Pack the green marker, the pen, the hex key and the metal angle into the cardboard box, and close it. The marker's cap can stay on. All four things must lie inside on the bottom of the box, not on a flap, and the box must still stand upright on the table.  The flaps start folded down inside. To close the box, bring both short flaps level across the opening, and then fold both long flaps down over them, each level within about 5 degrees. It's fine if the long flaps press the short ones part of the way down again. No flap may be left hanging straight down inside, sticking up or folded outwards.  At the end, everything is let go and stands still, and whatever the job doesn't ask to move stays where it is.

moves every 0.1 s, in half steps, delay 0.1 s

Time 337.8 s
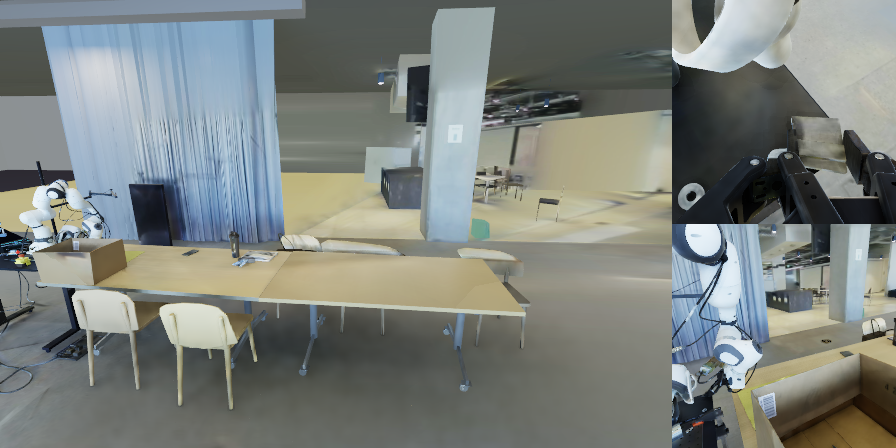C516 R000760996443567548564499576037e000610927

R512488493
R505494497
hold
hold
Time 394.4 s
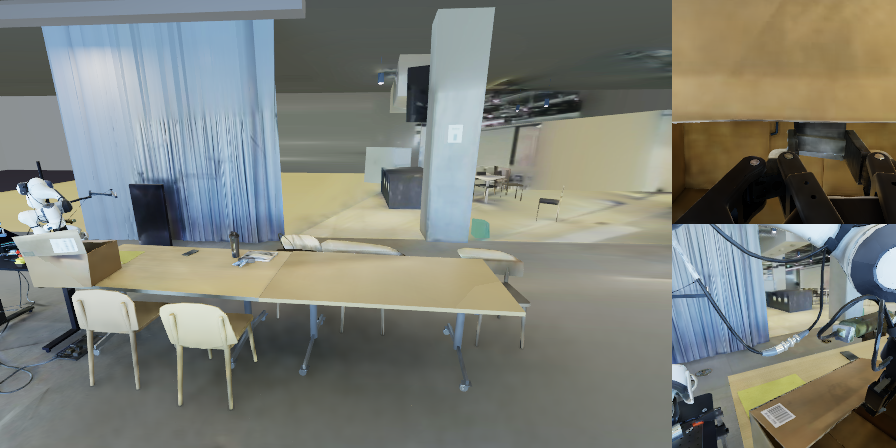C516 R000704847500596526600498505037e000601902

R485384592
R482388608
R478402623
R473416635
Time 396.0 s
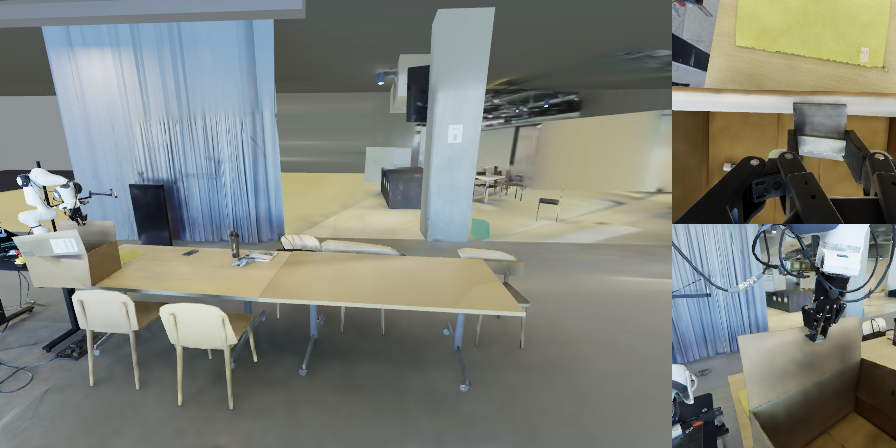C516 R000679889498597525600501504037e000589923

R495496503
hold
hold
hold
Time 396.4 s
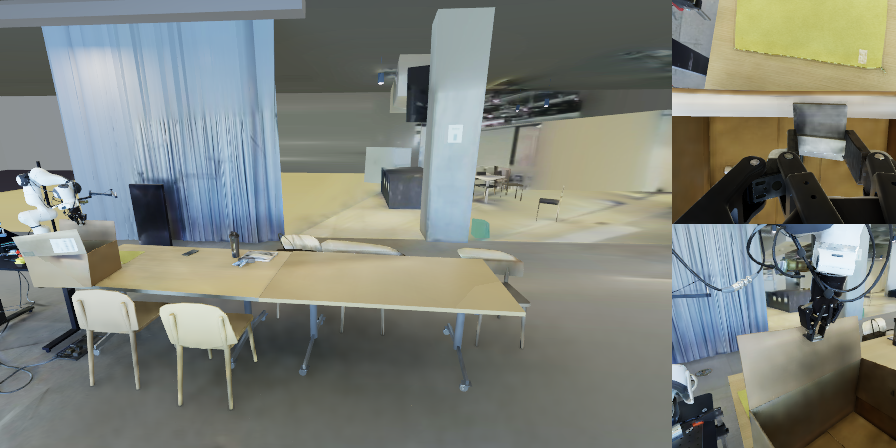C516 R000679890499597526600500504037e000589924

R503502498
R503502498
R503502498
R503502498
R503502498
R503502498
R503502498
R503502498
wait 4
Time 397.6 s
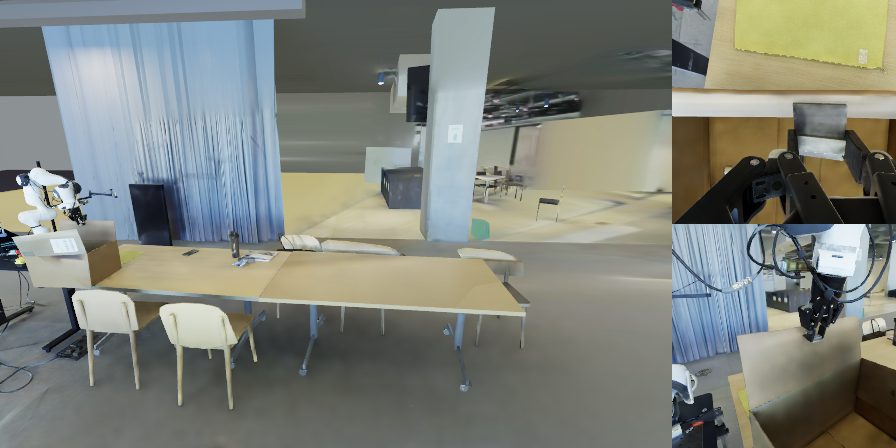C516 R000679890499597526600500504037e000589923

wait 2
R494544471503500501490
R483592442507502500490
R472636425513502501490
R463664422517502501490
R460668447520502502490
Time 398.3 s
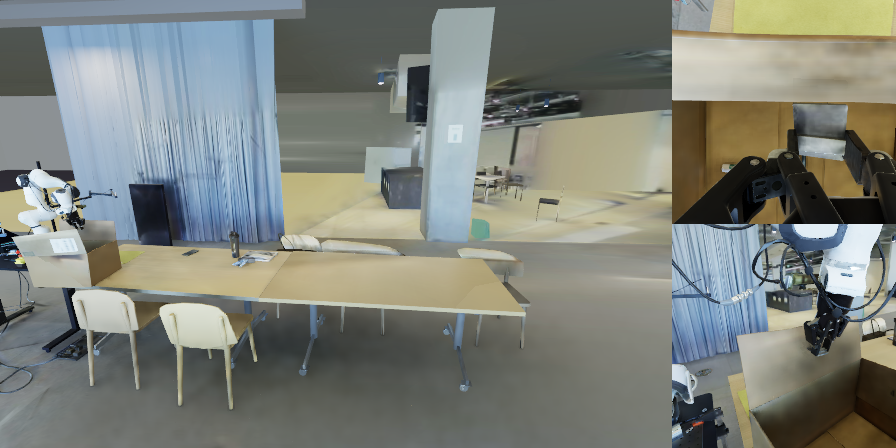C516 R000693880499595530600500503037e000591919

R462660474520502502490
R464648499520502502490
R465640515520500502490
R463632521519500500490
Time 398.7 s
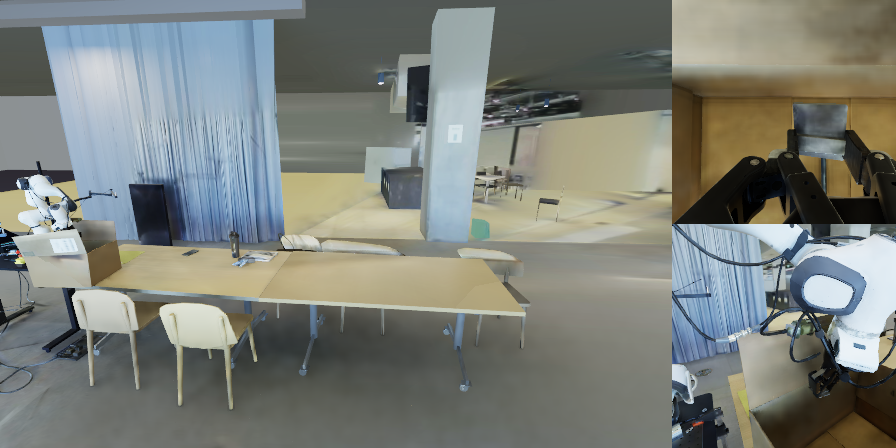C516 R000717877498592540600501503037e000596910

R463628523519500500490
R470596535516500499490
R478566547512500500490
R491530550506502499490
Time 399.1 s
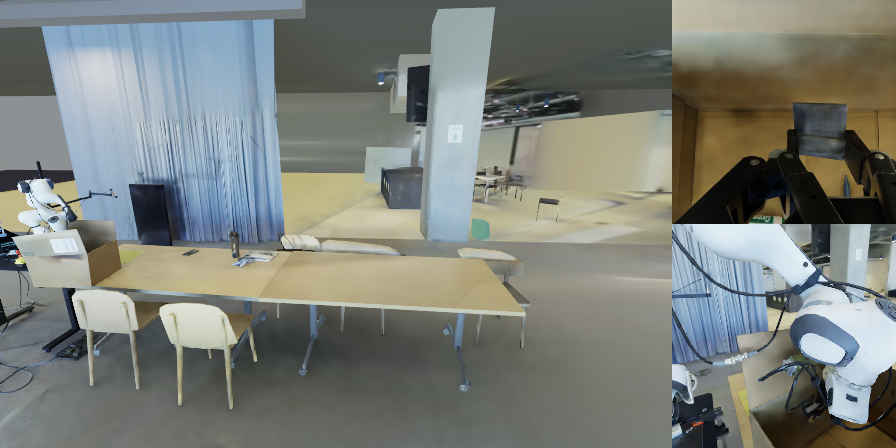C516 R000734880498588547600501503037e000600904

R500506552
R504494547499506498490
R502490541499506498490
R501490539498508501490
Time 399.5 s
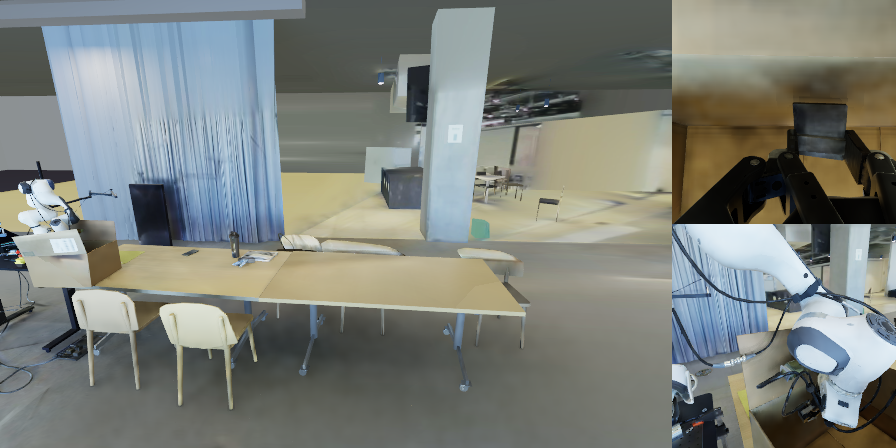C516 R000737885499587549600499503037e000601904

R500488542499510503490
R502488548499510503490
R503490554499510503490
R503490557499510503490
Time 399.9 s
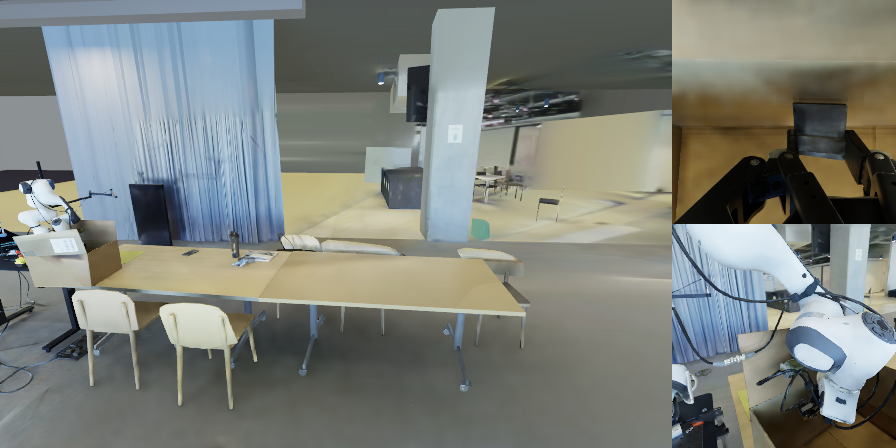C516 R000737887501588548600499500037e000601905

R501490558500510504490
R501490558500510504490
R500490557500510504490
R500488557499510503490
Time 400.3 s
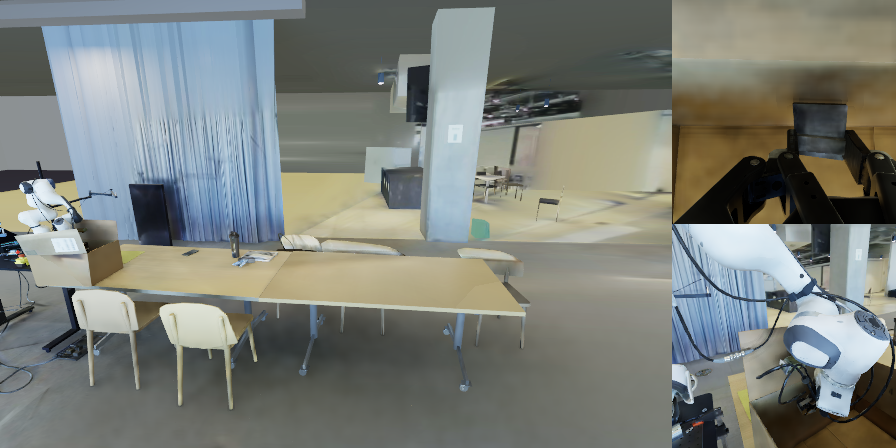C516 R000737891502588548600499497037e000600906

R499488555499510503490
R495488548500508504490
R490488541500506504490
R488490534500504504490
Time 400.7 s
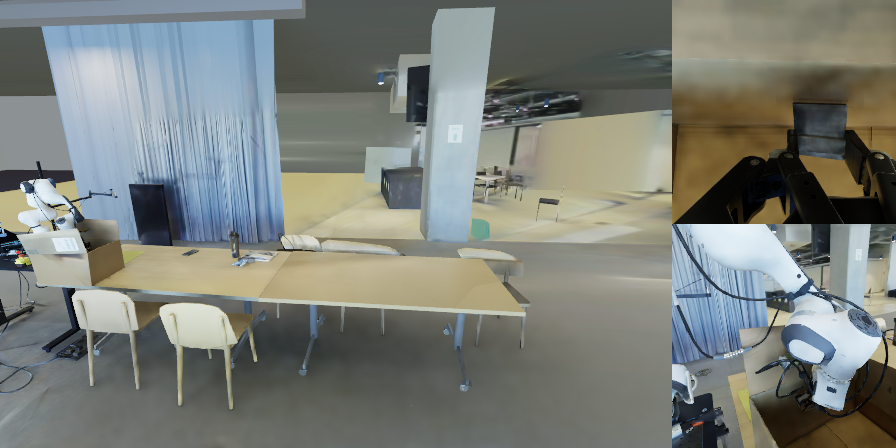C516 R000737894503588548600499496037e000600907

R486490530
R486490530
R486490530
R486490527
